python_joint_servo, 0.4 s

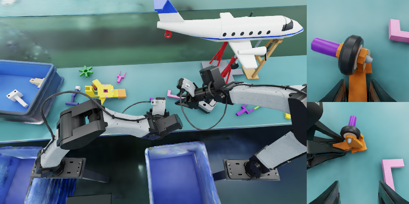R joints 32 97 50 -3 -33 -33, 293 -112 75, 17 75 -64, 97 -23 0, 43. L joints -73 132 82 -13 -55 -58, 276 -16 13, 86 -1 -51, -1 -100 0, 28. Camera -85 -3 714, 49 1 -87, 1 -100 -1
right.servo_j([0.551, 1.694, 0.871, -0.054, -0.577, -0.577])
right.gripper.move(0.043)
left.servo_j([-1.267, 2.304, 1.438, -0.223, -0.957, -1.006])
left.gripper.move(0.028)

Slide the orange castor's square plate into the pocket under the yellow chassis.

right.gripper.move(0.044)
left.gripper.move(0.049)
